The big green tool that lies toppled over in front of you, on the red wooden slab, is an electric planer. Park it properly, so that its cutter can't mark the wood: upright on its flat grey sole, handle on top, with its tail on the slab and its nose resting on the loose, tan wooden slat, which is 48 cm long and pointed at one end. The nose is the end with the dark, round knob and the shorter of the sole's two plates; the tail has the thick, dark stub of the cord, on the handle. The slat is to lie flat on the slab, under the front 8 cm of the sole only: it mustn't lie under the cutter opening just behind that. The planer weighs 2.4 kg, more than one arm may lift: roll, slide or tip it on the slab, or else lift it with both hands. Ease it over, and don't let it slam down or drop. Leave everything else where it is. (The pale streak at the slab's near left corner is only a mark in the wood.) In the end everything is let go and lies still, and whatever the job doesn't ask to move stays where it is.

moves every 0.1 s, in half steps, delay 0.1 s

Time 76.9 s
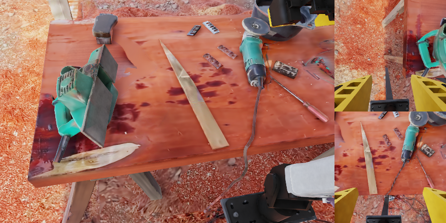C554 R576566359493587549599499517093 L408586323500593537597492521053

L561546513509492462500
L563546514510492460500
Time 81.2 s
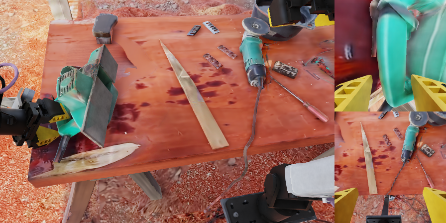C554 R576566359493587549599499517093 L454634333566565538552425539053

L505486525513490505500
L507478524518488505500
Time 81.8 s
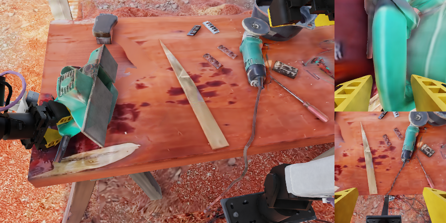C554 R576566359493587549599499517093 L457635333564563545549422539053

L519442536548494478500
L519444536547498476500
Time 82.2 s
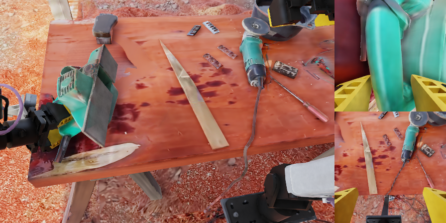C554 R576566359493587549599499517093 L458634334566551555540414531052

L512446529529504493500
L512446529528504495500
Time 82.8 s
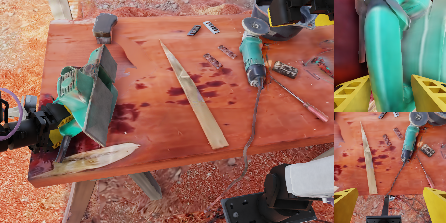C554 R576566359493587549599499517093 L459634334567549556537413531052

L507448529529504497500
L505450528527504496500
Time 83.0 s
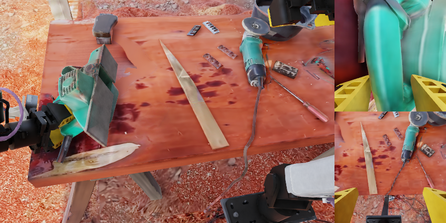C554 R576566359493587549599499517093 L459634334567548556537412531052

L505450528526504498500
L506440531526502494500
L507428533524500490500
L510418535531500489500
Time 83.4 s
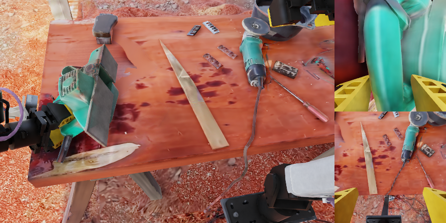C554 R576566359493587549599499517093 L459634334567548556537412531052

L512408536539500491500
L516408534545500497500
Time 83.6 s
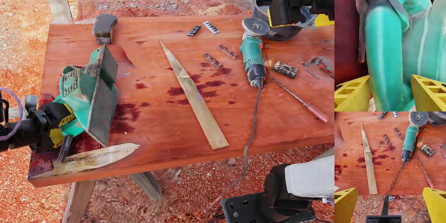C554 R576566359493587549599499517093 L459633335568547557535412532053

L514408533548500499500
L512422529545498501500
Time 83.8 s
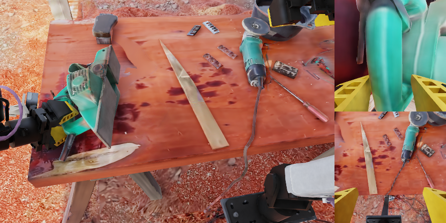C554 R576566359493587549599499517093 L461629335569544558534410527053

L505444525535494503500
L493474517520490504500
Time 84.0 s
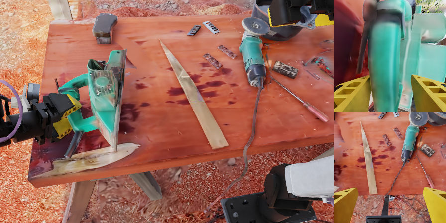C554 R576566359493587549599499517093 L463624336571537560534408517053

L490476518518490505500
L493472517517492502500
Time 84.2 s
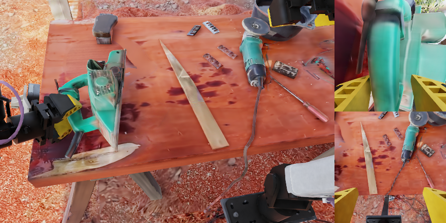C554 R576566359493587549599499517093 L463625336570538561535408518053

L491468520520494502500
L492468519520494502500
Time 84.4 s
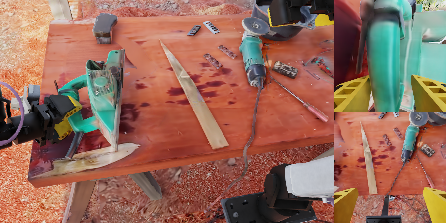C554 R576566359493587549599499517093 L463625336569538561535408518053

L492468519520494502500
L492468519518494501500
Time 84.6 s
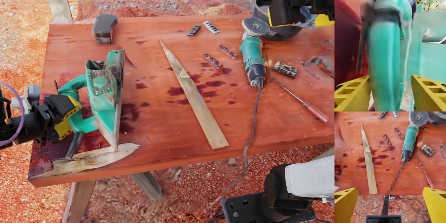C554 R576566359493587549599499517093 L463625336569538561535408518053

L492468519518494501500
L492470519518496501500
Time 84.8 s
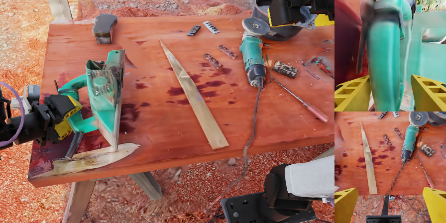C554 R576566359493587549599499517093 L463625336569538562535408518053

L494472515516496500500
L496476512512498499500
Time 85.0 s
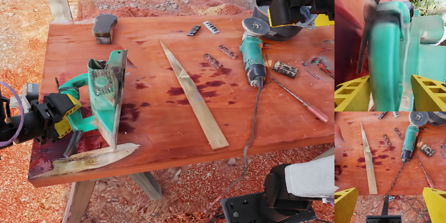C554 R576566359493587549599499517093 L463624337568536563535408515053

L499484506507500499500
L498494504
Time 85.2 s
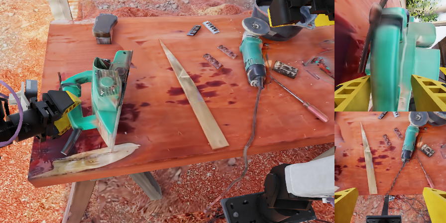C554 R576566359493587549599499517093 L463621338568533565535407511053

L497504501
L499512497493500501500
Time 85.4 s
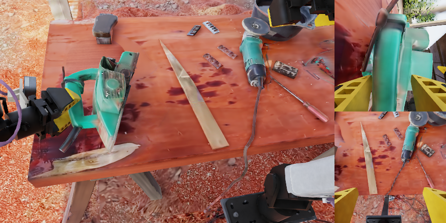C554 R576566359493587549599499517093 L463619339568531566535406508053

L497518496490500501500
L497522496488498501500
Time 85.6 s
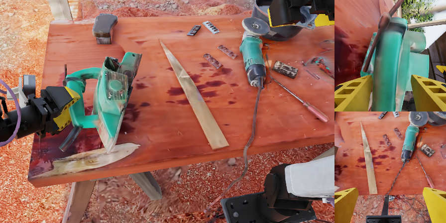C554 R576566359493587549599499517093 L463618339569530567534406506053

L497522496487498502500
L497522496487498502500
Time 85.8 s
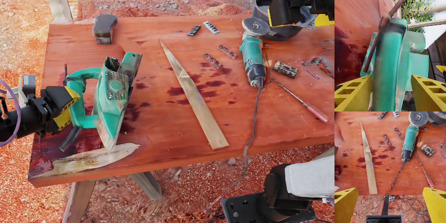C554 R576566359493587549599499517093 L463618339569529567534406506053

R500500500500500500487 L498530492486500501460
R500500500500500500487 L498538487483500502460
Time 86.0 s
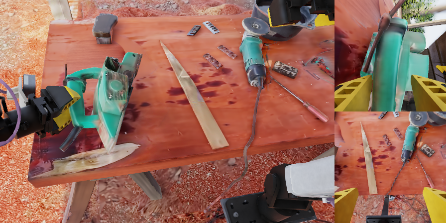C554 R576566359493587549599499517090 L463619339568531566535407507044

R500500500500500500493 L507524488488502509466
L511520488487502520466
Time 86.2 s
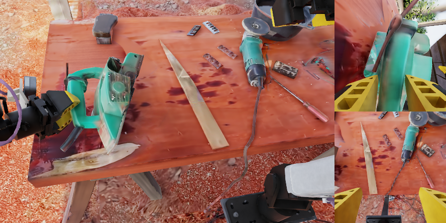C554 R576566359493587549599499517081 L463620339568532566536407508035

L518518487486504534466
L519518485486504542490
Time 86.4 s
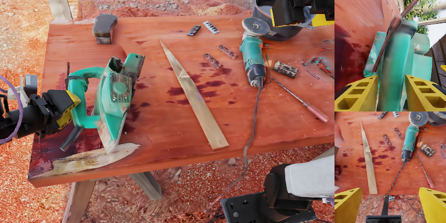C554 R576566359493587549599499517081 L464619339567534565540409507035

R485506503 L518522487484506546490
R469514506497502501500 L517528486482506550490
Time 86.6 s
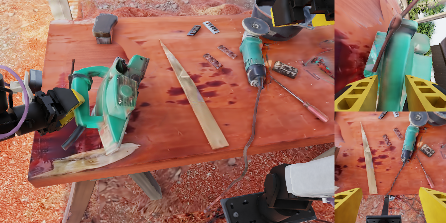C554 R576566359493587549599499517081 L466617339565540564550414503035

R446526512495504502500 L515532485481504549490
R433534518492508502500 L510536485481502547490
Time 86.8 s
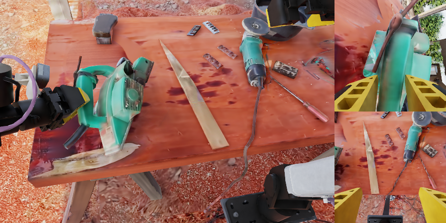C554 R573567359491588548598500518081 L469616338564546562560420499035

R448532520495510502500 L498542487481496540490
R450536525493514501500 L491542491483492541490
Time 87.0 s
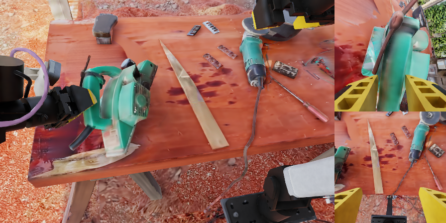C554 R566569359490589545598501520081 L473615337563552558567426493035

R446538528493516501500 L487542495484488542490
R450532525496514500500 L482544495485486540490
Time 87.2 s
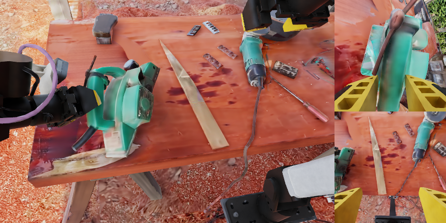C554 R562571360490589544598502518081 L475615336561555557572431491035

R447538526495514502500 L483544493490486544490
R445540527495516502500 L486544492492486548490
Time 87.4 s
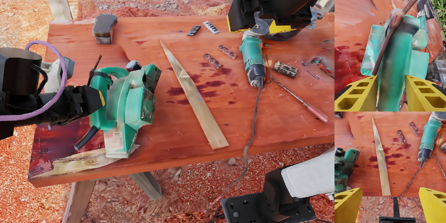C554 R557574361490590542598503517081 L477614336557559557576436490035

R452536526496514500500 L481544494491486545490
R447542526494514499500 L483544493492486548490
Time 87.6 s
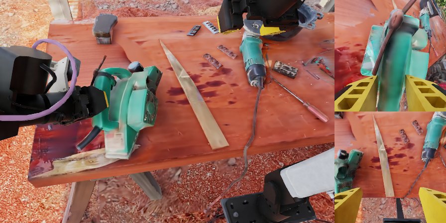C554 R552576362490591540599504516081 L479614336553562558581442489035

R443544526493514501500 L488542493490484552490
R451538523494512499500 L484542496489482549490
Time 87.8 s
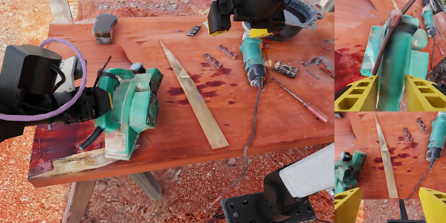C554 R548579363491592538599504514081 L480614336549565559585448487034

R445542525493512501500 L484542496490482552490
R443540526495514502500 L483540498491480554490
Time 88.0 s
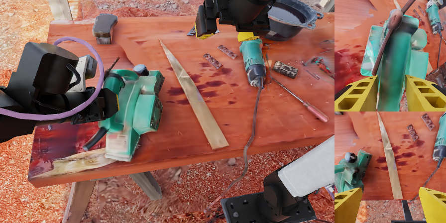C554 R543583364491593535599505512081 L483614335543569559589456486034

R448530524497512501500 L479538498492478548490
R443532526496512503500 L478538499493476551490
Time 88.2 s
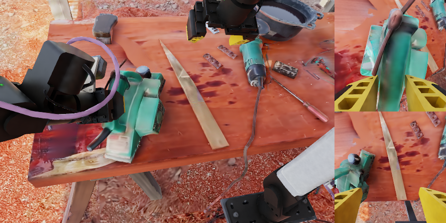C554 R538587365492594532599505511081 L486614335537572559592465485034

R438532530496512503500 L477536501495474552490
R445524530499510502500 L472534501495474547490
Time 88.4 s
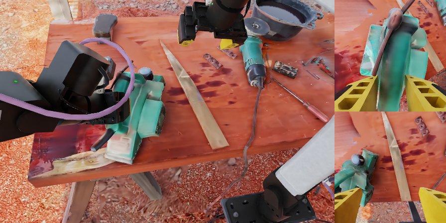C554 R534590366492595530599506509081 L488614334531575559595473484034

R442530528498512504500 L470532502498472549490
R440534527496512503500 L471530503502470551490
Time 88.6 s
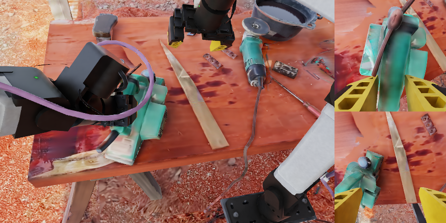C554 R530593367492596528600506507081 L491615334525577559597481483034

R447528526498512504500 L468528505501470548490
R442536528494510503500 L462528507504470548490
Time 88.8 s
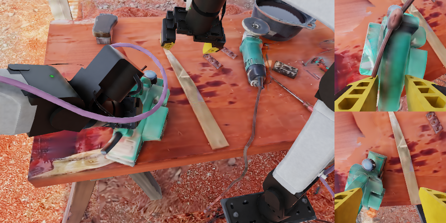C554 R525596368492596526600507505081 L493615333519578559598488484034

R441542525493512505500 L462530507507476554490
R446534523494510503500 L459530508508478552490
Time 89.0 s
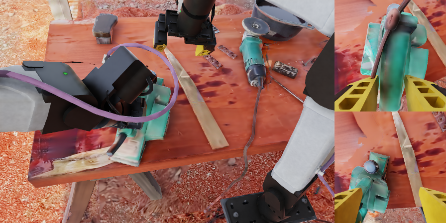C554 R522599370493597525600507503081 L495615333514579559599492487033

R446542516491508504500 L459532508508480552490
R448538515490508506500 L458534507508482552490
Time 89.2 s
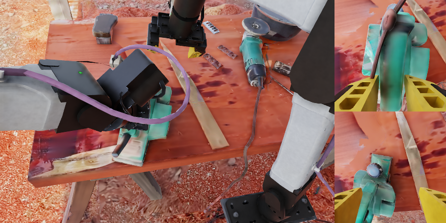C554 R518603371493597523600507500081 L496615333509579560599497489033

R454534514492508507500 L456534506508484552490
R458534511492508507500 L453536507507486549490
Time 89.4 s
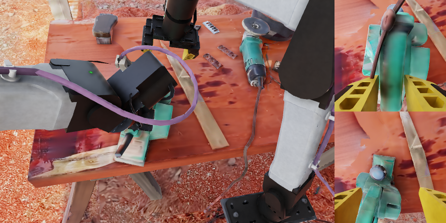C554 R515606373493598521600508498081 L497615333505579562599501490033

R464528508493506505500 L449538506507486547490
R466524509493504505500 L449540506507488547490
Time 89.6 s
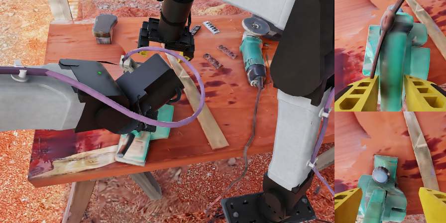C554 R513609373492598519600508496081 L498615333503578562599504490032

R469522506494504503500 L449542506505488546490
R475518505494502503500 L446542507505488546490
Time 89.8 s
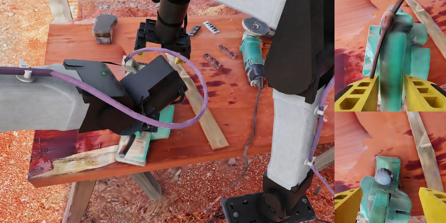C554 R511610374492598518599509495081 L499614333501578563599506491032

R478518502494502503500 L446542507505488546490
R480518503494502503500 L446544507505488546490
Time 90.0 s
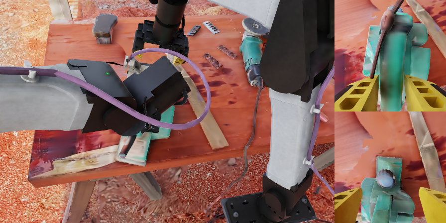C554 R510611374492598517599509494081 L499614333500577563599507491032

R479520505495502502500 L446544507505490546490
R478522504495502502500 L446544507505490546490
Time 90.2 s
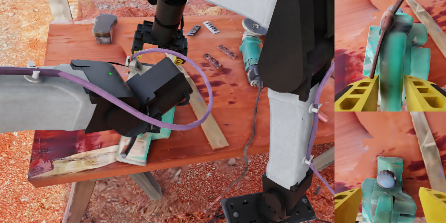C554 R509612374492598516599510494081 L499614333499577564599508492032

R480518503 L444544506503490545490
R484512500 L444544506504490543490
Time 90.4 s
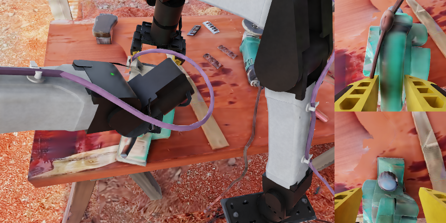C554 R509613375492598515599509493081 L499614333499577564599509492032

R486506501 L444544506502490542490
R487506502 L443546505502490542490
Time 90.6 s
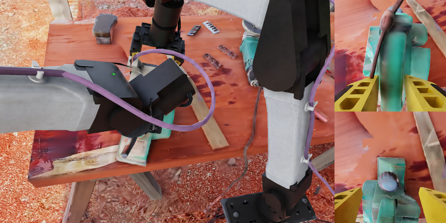C554 R508614375492599515599510493081 L500614333498577564599509492032

R488506501 L442544507502490542490
R489510499 L443544505502490542490
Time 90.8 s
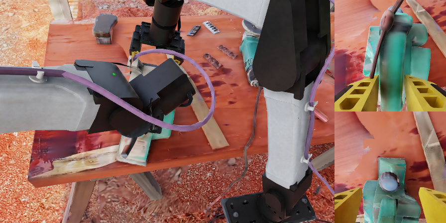C554 R508613375491598515599510493081 L500614333498577564599509492032

R492508498 L443546505502490542490
R495506497 L442544507502490542490
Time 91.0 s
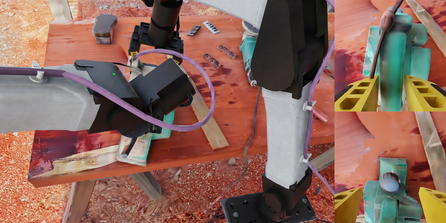C554 R507614375491599515599510493081 L500614333498577564599509492032

L443546505502490542490
L443546505502490542490
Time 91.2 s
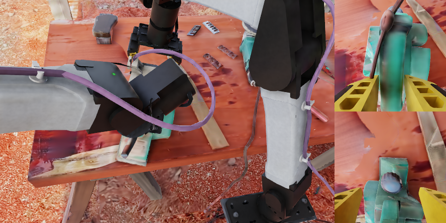C554 R507615375491599514599510493081 L500614333498577564599509492032

L443544505502490542490
L442544507502490542490
L442546507502490542490
L445544504499492531490
L447542501498494520490
L449540497495494509490
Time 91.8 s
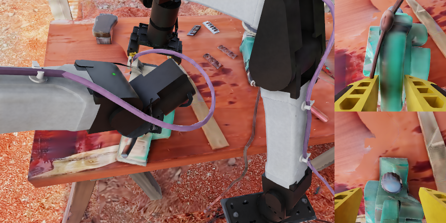C554 R507615375491599514599510493081 L500614333498577564599509492032

L453540495492496498490
L458536493492498498490
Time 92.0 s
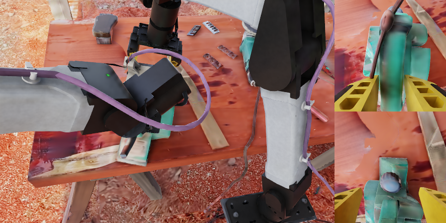C554 R507615375491599514599510493081 L498615333501577564600505493032

L466534491492498498490
L472532489493500505490
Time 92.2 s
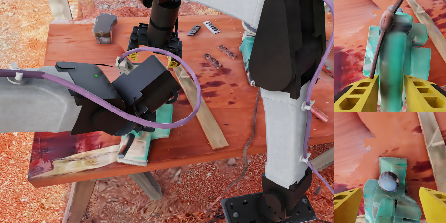C554 R507615375491599514599510493081 L497615333505578563600499493032

L474530488495500509490
L476530489496500512490
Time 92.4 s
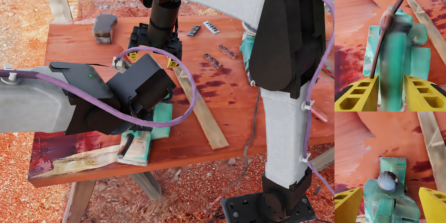C554 R507615375491599514599510493081 L497615333506578562600497493032

L476530489496500512490
L476530489496500512490
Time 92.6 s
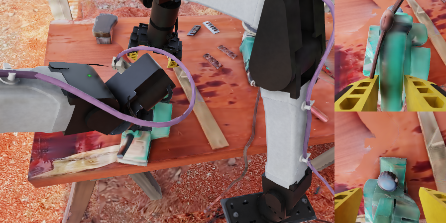C554 R507615375491599514599510493081 L497615333507578562600497493032

L476530489496500512490
L479530489495500513490
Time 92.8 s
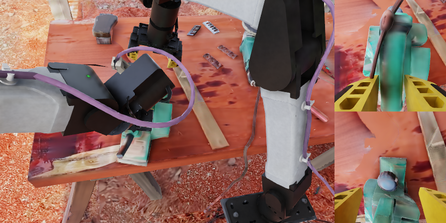C554 R507615375491599514599510493081 L497615333507578563600497493032

L479528489493498512490
L479530489493498512490
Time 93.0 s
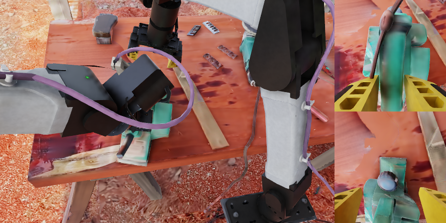C554 R507615375491599514599510493081 L497615333508577563600497492032

L479528489493498512490
R493522492500494500486 L484522491496498507520
R489540487500490500486 L489516494499500502520
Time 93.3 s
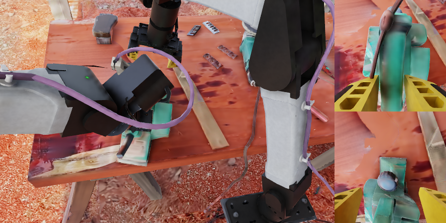C554 R507615375491599514599510493078 L497615333508577563600496492033

R490544485500490500492 L489514494500500500518
R490546490500490500500 L496506498
